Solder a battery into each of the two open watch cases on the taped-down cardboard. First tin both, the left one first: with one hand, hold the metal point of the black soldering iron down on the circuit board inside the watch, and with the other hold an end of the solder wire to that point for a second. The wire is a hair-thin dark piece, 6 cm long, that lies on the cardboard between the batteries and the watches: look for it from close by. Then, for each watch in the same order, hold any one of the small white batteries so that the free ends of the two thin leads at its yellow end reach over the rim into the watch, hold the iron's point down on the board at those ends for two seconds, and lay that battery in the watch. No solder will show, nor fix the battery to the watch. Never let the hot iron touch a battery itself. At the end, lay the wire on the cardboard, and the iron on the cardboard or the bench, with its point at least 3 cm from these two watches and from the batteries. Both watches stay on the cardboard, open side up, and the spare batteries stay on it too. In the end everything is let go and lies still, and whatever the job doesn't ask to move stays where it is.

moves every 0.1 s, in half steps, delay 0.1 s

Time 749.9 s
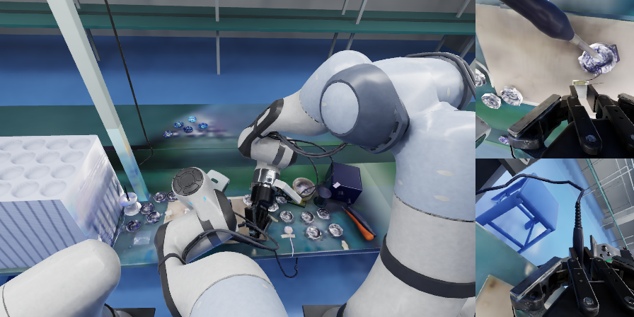C545 R520662326479536409444419480016e561539325 L490675358511593534404519479020e492560235

R500506500 L506504486
R500508500 L509504483
R500510500 L509504480
R500512500 L507506482
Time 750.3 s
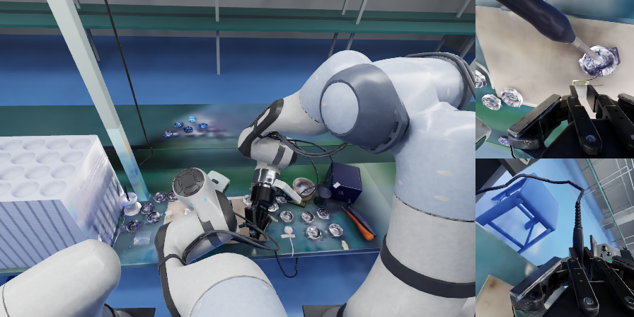C545 R520662326479536409444419481016e561539325 L491675357511593534404519479020e492560234

R500514500 L503506483
R500514500 L499506484
R499512501 L497506486
R499510501 L497504489
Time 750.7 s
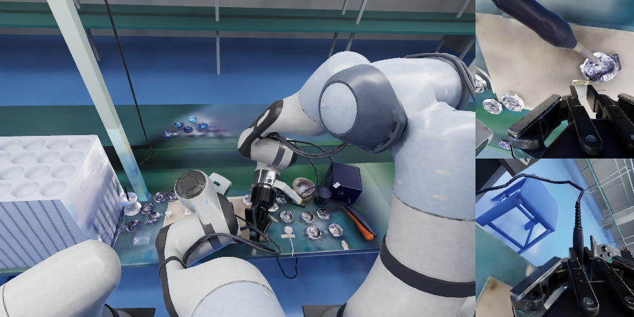C545 R520663325479536409444419481016e561539326 L492676356511594533404519479020e492560233

R497510503 L496502490
R497510503 L496500493
R497510503 L496498493
R499508501 L496498493
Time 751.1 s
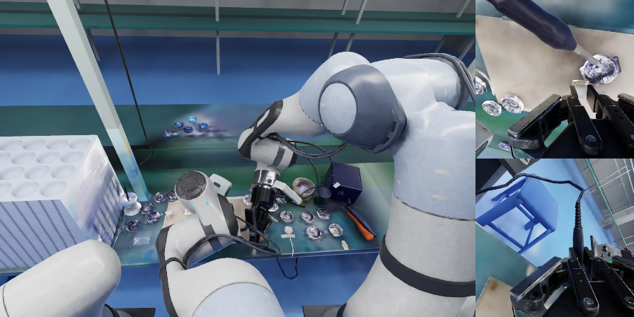C545 R520663325479536409444419481016e561539326 L492677355511594533404519479020e492560233

R499506501 L496498493
R499504501 L496498493e490486498
R499504501 L493500493e492486500
R499504501 L496500493
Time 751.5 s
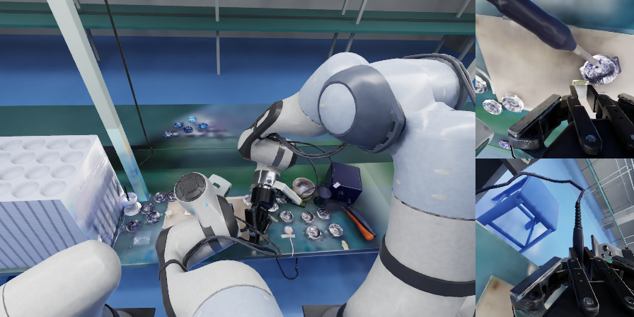C545 R520663326479536409444419481016e560540326 L492677355511593534404519479020e492560233

R499504501 L499500493
R499504501 L501500496
L503500497
L504500499
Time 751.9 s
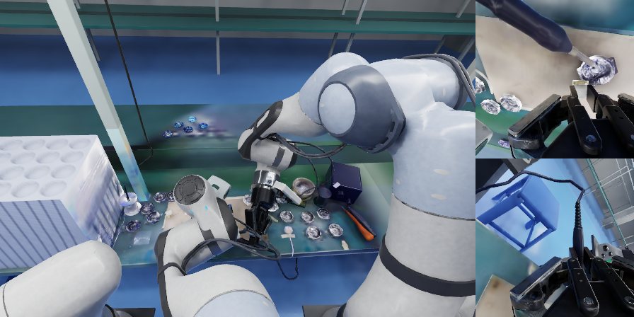C545 R520664326479536409444419480016e560540326 L491677355510593535404518479020e491560232

L504500499
R499502499
hold
hold
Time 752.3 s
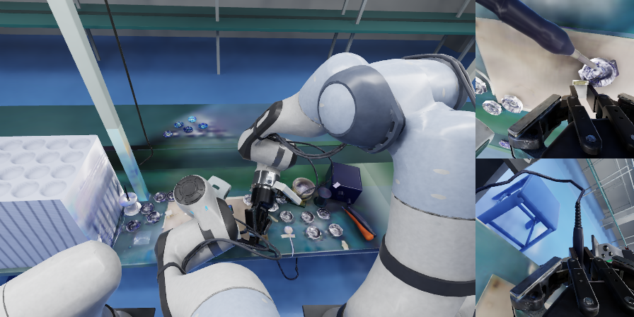C545 R520664326479536409445419480016e560540326 L492677354511593534404519479020e491559232

L499500504
L497498506
L497498506
L499498504
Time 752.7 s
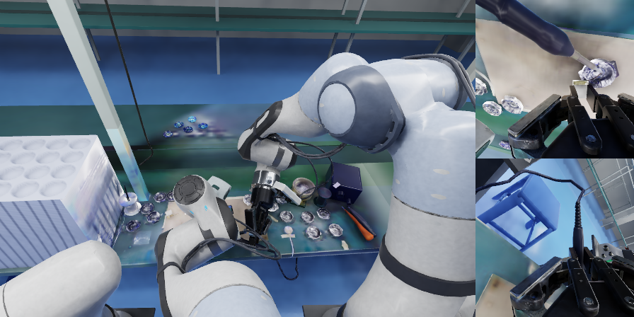C545 R520664326479536409445419480016e560540326 L491677354511593534404519479020e491558233

hold
hold
Le500494506
Le500494506
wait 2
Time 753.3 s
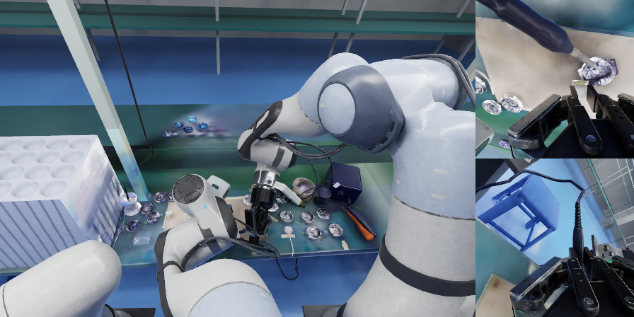C545 R520664326479536409445419480016e560540326 L491677354511593534404519479020e491558233

hold
hold
hold
hold
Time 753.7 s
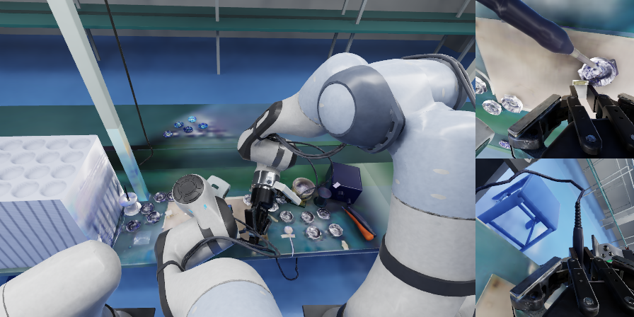C545 R520664326479536409445419480016e560540326 L491677354512593534404519479020e491558234

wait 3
R504496499501500504490
R509490494504500507490
R513486493507500513490
R517480492508500517490
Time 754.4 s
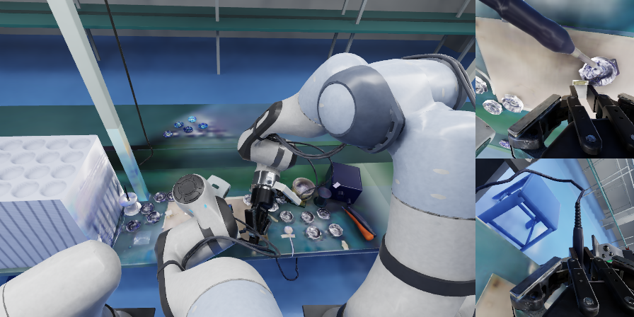C545 R520664326479537409445419480016e560540326 L491677354512593534404519479020e490557234

R526474486508500517490 L500492500
R534466481507500516490 L500482500
R545464478507502513490 L499478496493500501490
R554464475508502511490 L497478489489498503490
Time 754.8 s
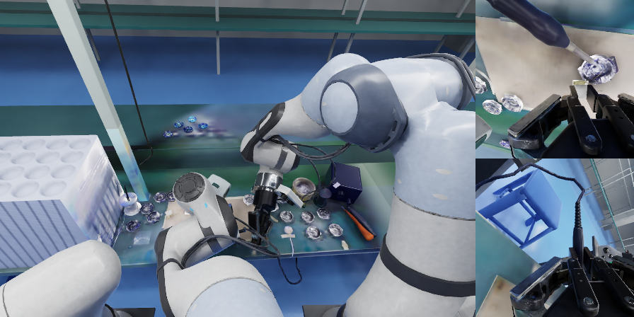C545 R522665324478537410449417478016e562539326 L491676355510593534404518481020e490557234

R557466484513510504490 L497486477477496503490
R557468492514518497490 L496496467469496505490
R552468505518528490490 L495504463463496508490
R544466513520536486490 L493506467462494510490
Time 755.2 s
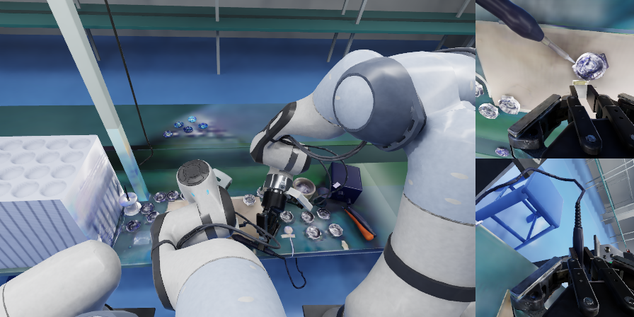C545 R528665324473541413448418478016e565535322 L489673353506597524403511480020e489553237

R534464517521542482490 L493508473463494508490
R527462519521544482490 L495510477466494508490
R521462516520544483490 L499512482474494505490
R518464513520540486490 L502514484483494503490
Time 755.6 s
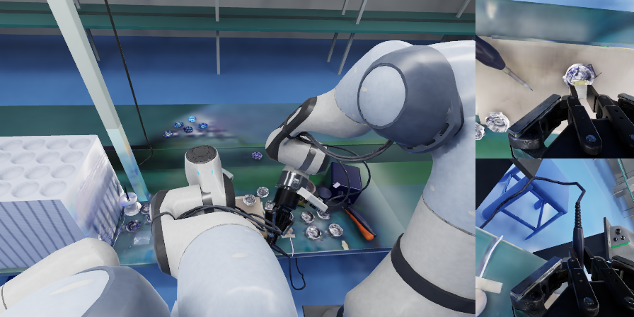C545 R533665328463552423436426480016e570530315 L487674350501600507402502479020e490550243

R515466510517534489490 L504514484489494503490
R510468502511524494490 L506514483491494503490
R508468503510522496490 L507516485494494503490
R507472507510524496490 L506516486494494503490
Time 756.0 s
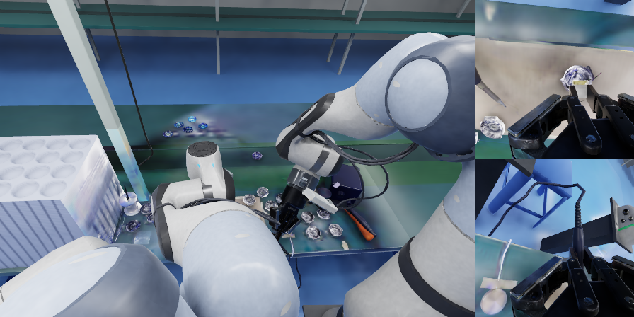C545 R536664330457560433428432485016e573525307 L487675350500600503402501479020e491550246

R510472510511526494490 L506518489496494501490
R508470509511526494490 L504518490496494501490
R506468503510520499490 L506514492497494503490
R503468497507514501490 L507512493499494501490
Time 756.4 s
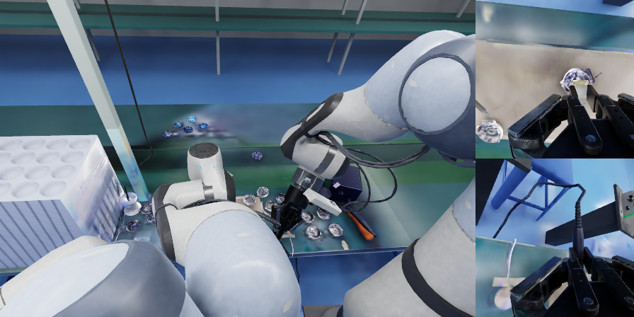C545 R537665332455565439423437490016e574524303 L486677349499600501402500479020e491550247

R501468496506508503490 L507510493
R499470496504506504490 L506508492
R499472499503506506490 L506508492499494501490
R497474497503506506490 L506506494
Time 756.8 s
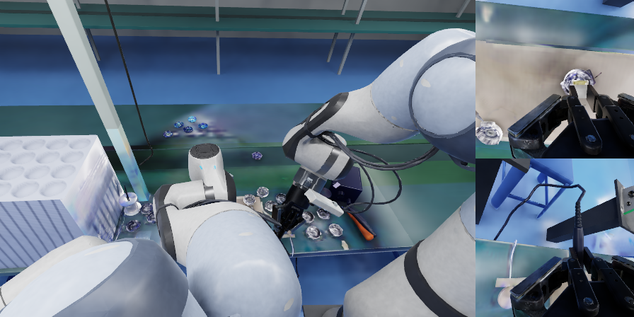C545 R537664332454567441422438491016e575522301 L487677349499600501402499478020e492550247

R500474497503504506490 L504504496
R499476496
R497482497
R497488497
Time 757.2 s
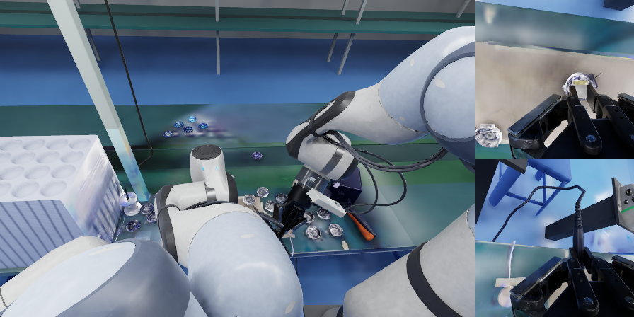C545 R538662332452567444423437492016e576522298 L488678348499600500403499476020e492551247

R499496499
L497500503
R500504500 L497500503
R499506501 L499500504
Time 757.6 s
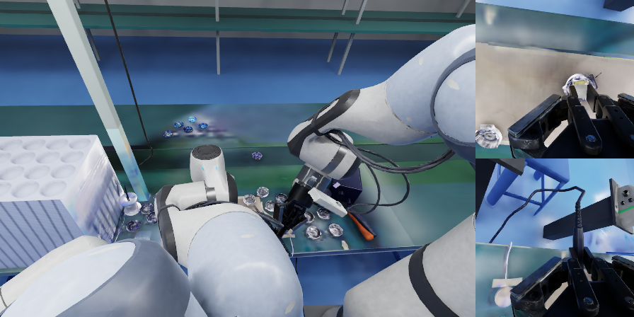C545 R537660332451567444423436492016e577521296 L488678347499600500403499476020e492551247

R500506503 L499500504
R500506503
R500506503
R500506503
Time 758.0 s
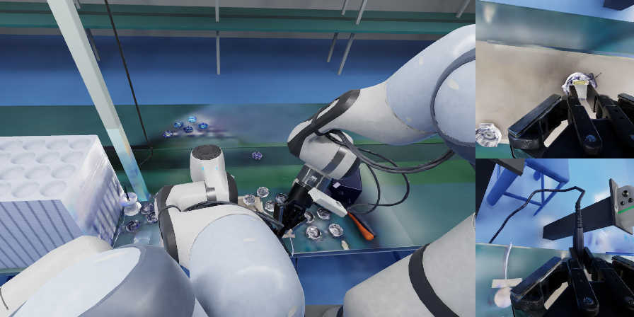C545 R537660332451566444423436492016e577521296 L487678348499600500403499476020e492552247

R500506503
R500506503
R499504504
R500502506
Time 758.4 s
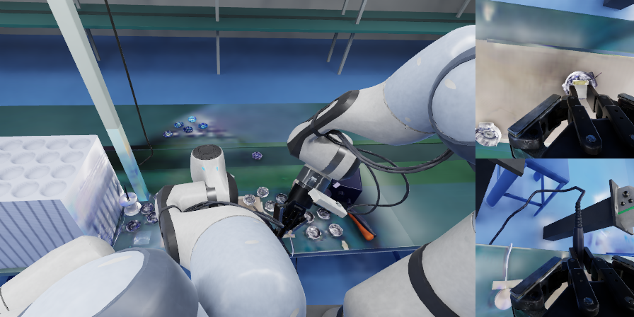C545 R537661331451566443423436492016e577521296 L487678348498600501403499476020e493552246

R500500506
R499500504
hold
hold
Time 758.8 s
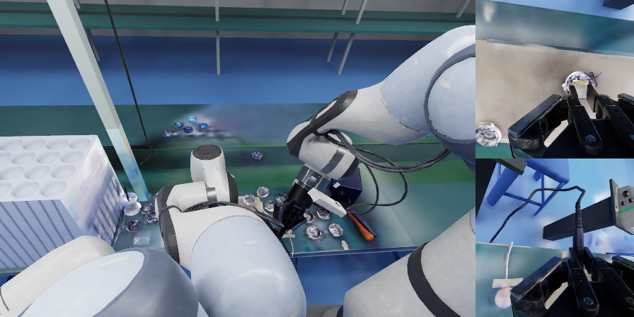C545 R537661332451566443424436492016e577521297 L487678348498600501403499476020e493552246

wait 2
L500502497
L500504497
L497504497
L497504500
L497502500
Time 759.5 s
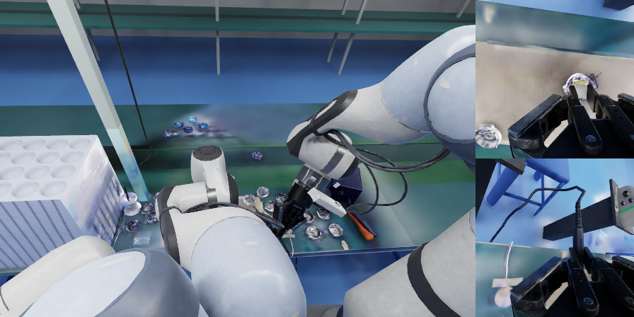C545 R537661332451566443424436492016e577521297 L488678348499600500403499476020e493552246

L496502501
L496500501500500500515
L496500501500500500515
L496500501500500500515
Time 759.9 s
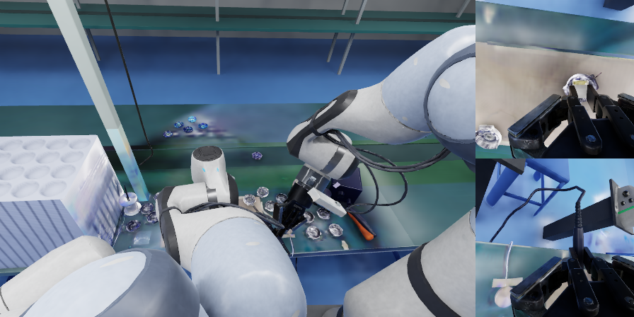C545 R537661332451566443424436492016e577521297 L488679348499600500403499476023e493552246

L496500501500500500509
L496488501
L496474501
L496462501
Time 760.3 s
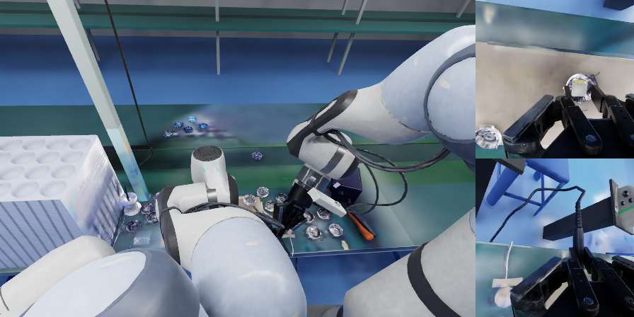C545 R537661332451566443424436492016e577521297 L488678348499600500403499476035e492552246

L496452499
L493462490499466501500
L492476486497428503500
L487488484496398504500
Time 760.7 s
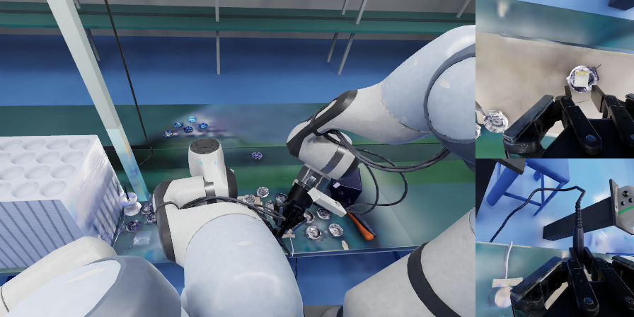C545 R537661332451566443424436492016e577521297 L489673350502600502405502468035e491551245

L486494489496386507500
L485494493499380507500
L486492497499378507500
L466494517500400506500e523534495
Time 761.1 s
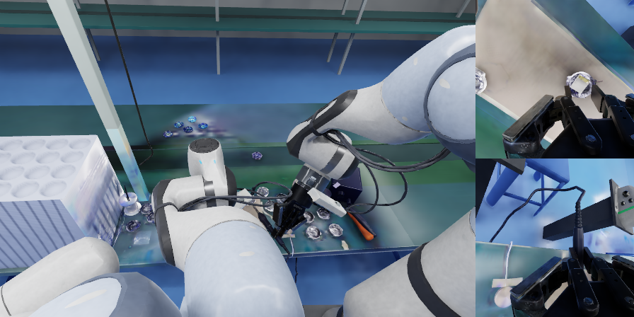C545 R537661332451566443424436492016e577521297 L488673348501600499437500422035e492553243

L445496535501424504500
L445498538500450503500
L432500545499456501500
L427502549497456500500
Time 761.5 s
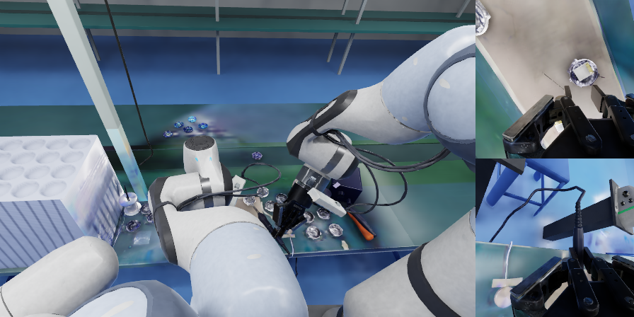C545 R537661332451566443424436492016e577521297 L483673352499600500470500405035e495556245

L442502540497464500500
L443504542499464501500
L452506542499466501500
L457508539499468501500
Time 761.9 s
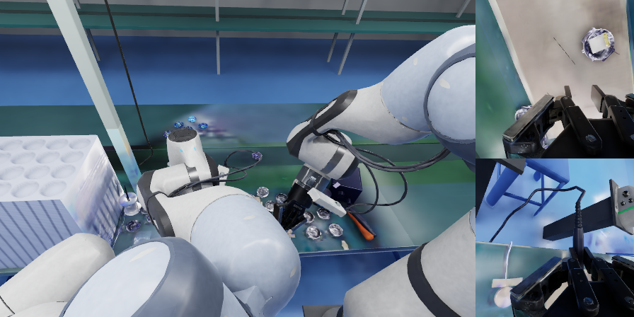C545 R537661332451566443424436492016e577521297 L472673358500600500486500401035e497556253

L463514536499472501500
L469516531499478501500
L474518525497482503500
L484514518499486504500
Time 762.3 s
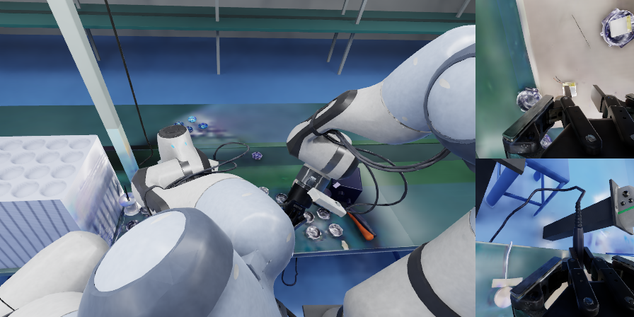C545 R537661332451566443424436492016e577521297 L466675362501600500497500400035e499557260

L490514515499490504500
L494516514500492503500
L493518513500494503500
L493514513500494503500
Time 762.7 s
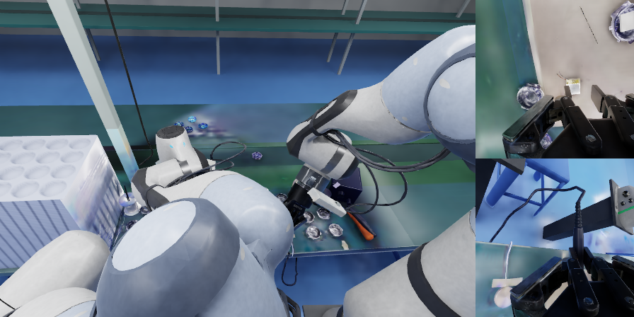C545 R537661332451566443424436492016e577521297 L465676363501600499500499400035e500558263

L491514514499496504500
L493512515
L494514514
L496514513
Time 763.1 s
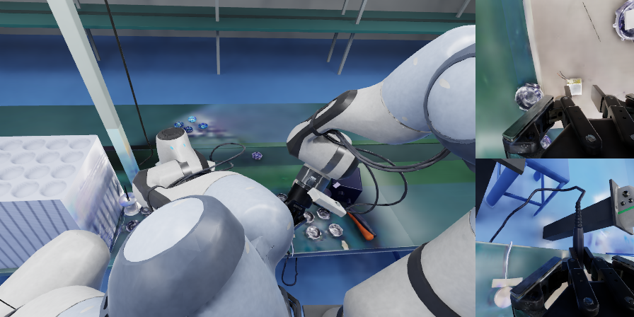C545 R537661332451566443424436492016e577521297 L464678364500600499501499400035e501559264

L497510511
L497506511
L496502513
L496502513
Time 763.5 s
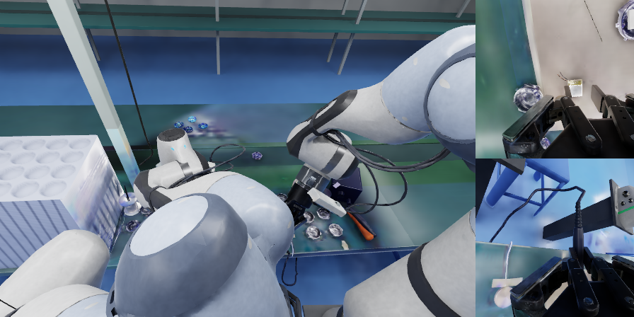C545 R537661332451566443424436492016e577521297 L464680364500600498502498400035e502560265

L496502513
L497502511
L499502507
hold
hold
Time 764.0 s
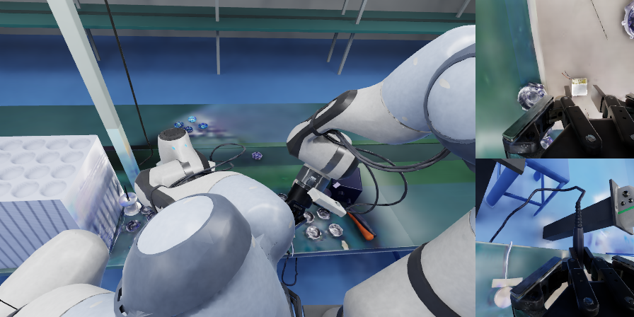C545 R537661332451566443424436492016e577521297 L464680365499600499502499400035e502561266

hold
hold
hold
hold
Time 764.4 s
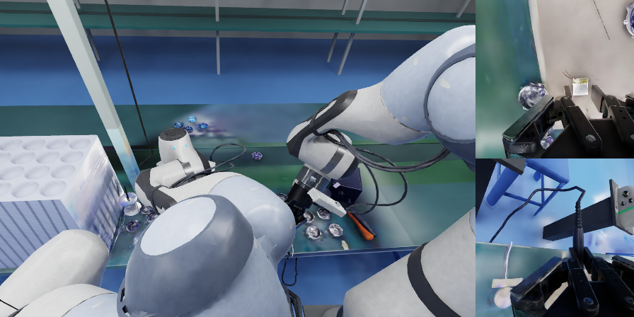C545 R537661332451566443424436492016e577521297 L464680366499600499502499400035e502562266

hold
hold
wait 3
L500498497501496499500
L501498496501492499500
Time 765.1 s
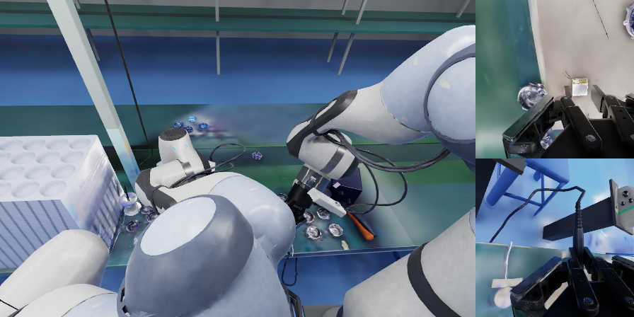C545 R537661332451566443424436492016e577521297 L464680365499600499503499400035e502562266

L501502496501492499500
L499506496
L499510496
L497512494
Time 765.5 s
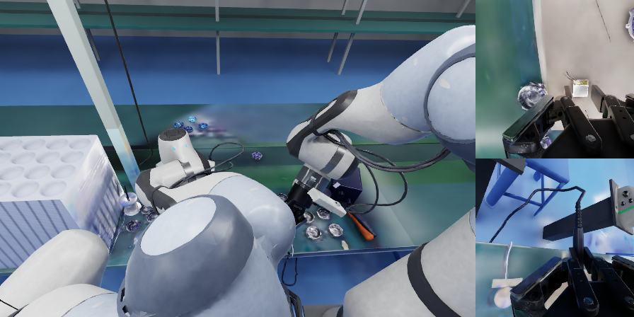C545 R537661332451566443424436492016e577521297 L464680366500600499506499400035e502562266

L496512496
L492508497
L490506498
L489504500
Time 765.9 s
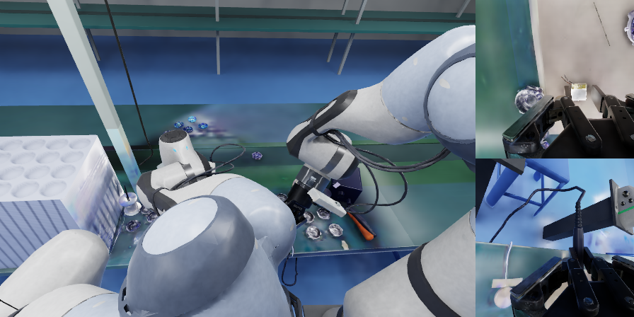C545 R537661332451566443424436492016e577521297 L465681365500600499506499400035e503562266

L489504500
L489504500
L489504500
L490502501
L493502501
L496500501
hold
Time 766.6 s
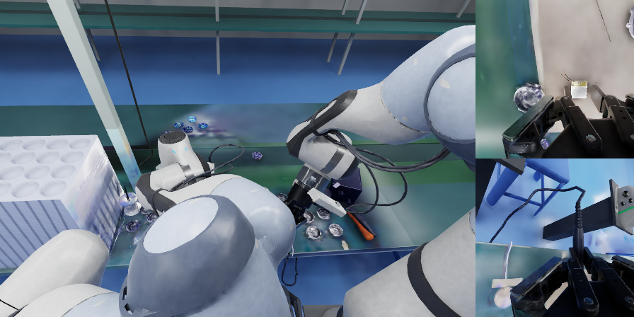C545 R537661332451566443424436492016e577521297 L464682365500600499507499400035e503562266

hold
hold
L501500501500502500465
L501500501500502500465
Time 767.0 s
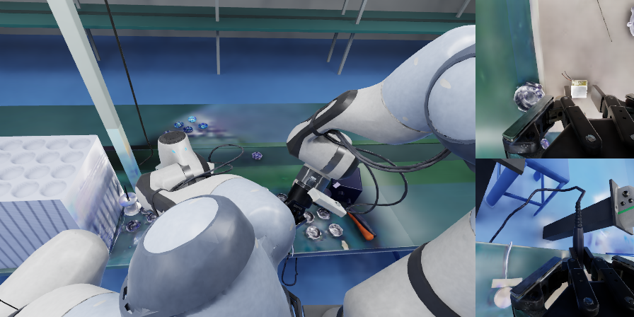C545 R537661332451566443424436492016e577521297 L464682365499600499507499400034e503562266

L501500501500502500465
L500500500499502501479
L500500500500502500480
L500500500500502500480
L501484501
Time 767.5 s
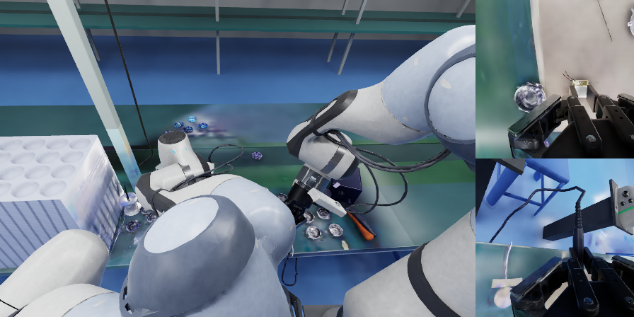C545 R537661332451566443424436492016e577521297 L464682365499600500507500400020e503562266

L501468501
L527454507
L552442513
L558450508
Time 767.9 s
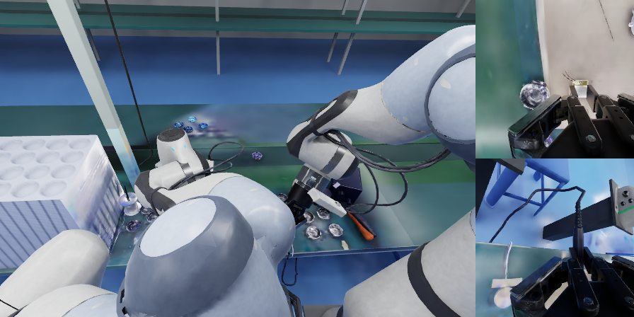C545 R537661332451566443424436492016e577521297 L465679367500600501506501400020e502562265

L547464502494544503490
L524478496496588504490
L509486492496624504490
L502488490496640501490
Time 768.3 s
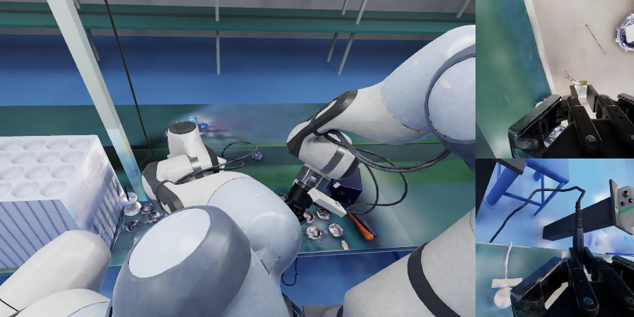C545 R537661332451566443424436492016e577521297 L471675368499600501479501402020e502561263

L503488492496646501490
L507490490494650500490
L510492487493650499490
L511494486493650496490
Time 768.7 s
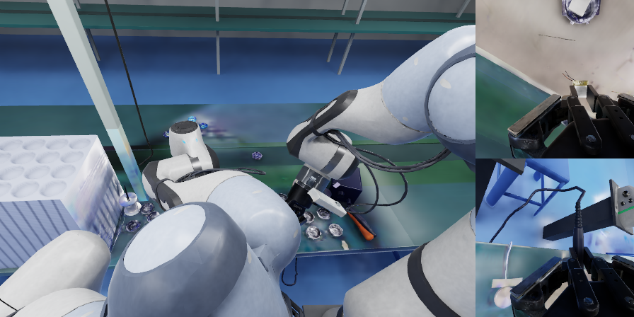C545 R537661332451566443424436492016e577521297 L469674369496600503417498444020e501559263

R497500508 L511494486492650494490e432402542
R494500517 L511494486492650494490
R493500524499500499490 L511494486492652494490
R488500531 L514494486490652493490
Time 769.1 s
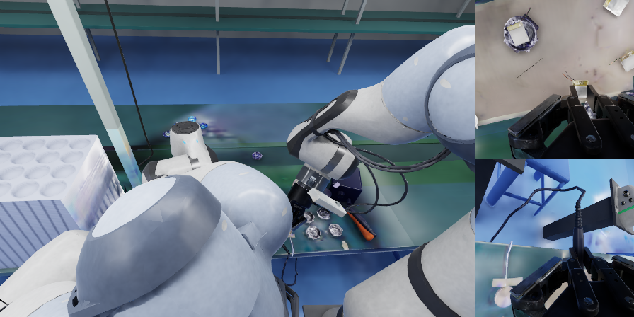C545 R537661332451566443424436492016e577521297 L469674369495600504402495520020e497553266

R487500532496500499490 L542492498497614491490
R487502532494500497490 L571490512503576489490
R487504530493500499490 L589490522507546487490
R486508528492498500490 L602488532510534487490
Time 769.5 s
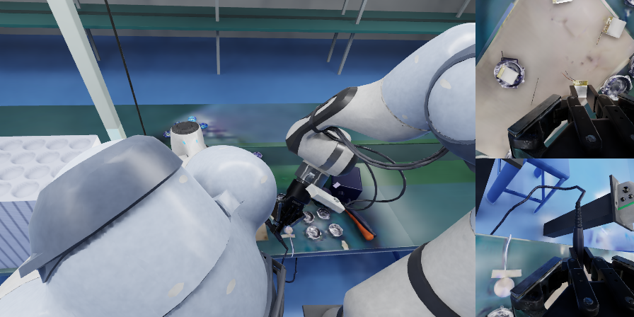C545 R536660335451567445423437491016e576521297 L472674369498600505428495569020e492546269

R487510527490498498490 L607486541511530486490
R486510525489498500490 L604484543513526485490
R487510524489498500490 L607482546513526482490
R487510521489496500490 L606480548514524480490e477476534
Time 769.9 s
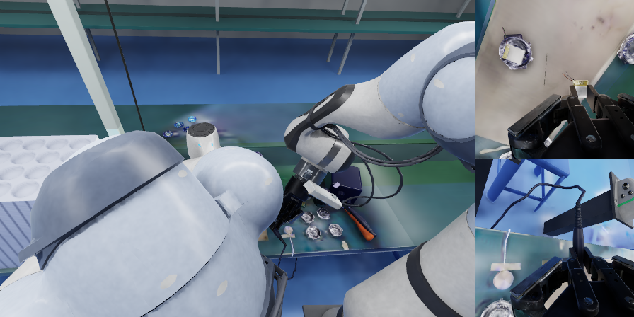C545 R535660338451568445423437492016e576522299 L485674374502599511440492580020e491546269

R489510520489496500490 L603478548514524480490
R489510517489498500490 L607476549514524480490
R490510515487498498490 L610474549514524480490
R491510514487498498490 L610472549514524480490
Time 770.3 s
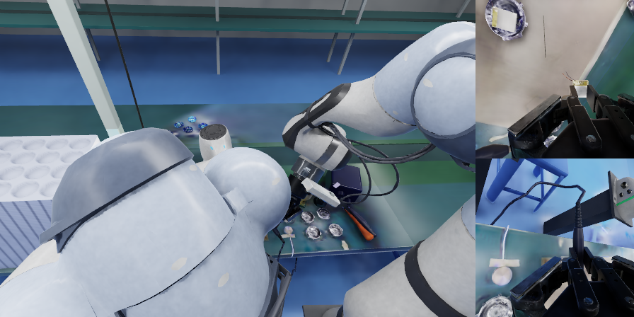C545 R535660339451567444422437493016e575522301 L498675379508598518451488586020e492547271

R491510514487496498490 L610472549514524480490
R493510513487496498490 L603472548514524480490
R494510511489496497490 L593472546514520483490
R496510510490496498490 L569472539510514487490
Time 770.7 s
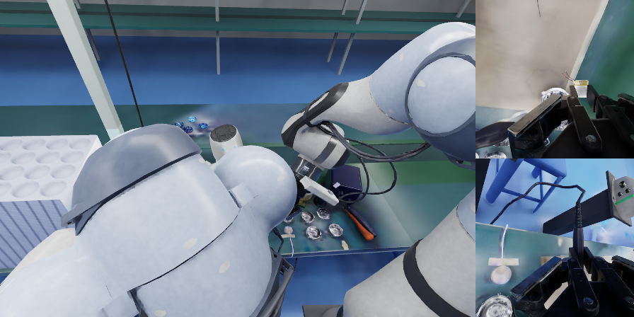C545 R534660340451566443422437494016e575523302 L511674384516596522461486591020e493548274

R496510510490496498490 L560474536509510489490
R494510508489496497490 L555476533509510489490
R497512508489496497490 L552478533510508490490
R500512506492496497490 L546480530509506492490
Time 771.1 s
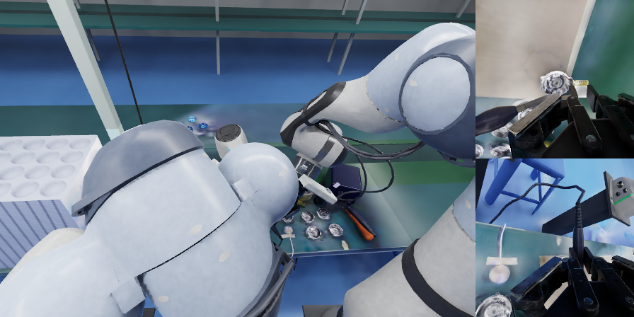C545 R533660341451565441422437496016e574524304 L517674387521595523467484593020e493548276

R503510503493496496490 L538484527509504492490
R503508503493496496490 L532490524507504493490
R503506500494496497490 L527490524509502494490
R504506501494496497490 L524492521507500496490
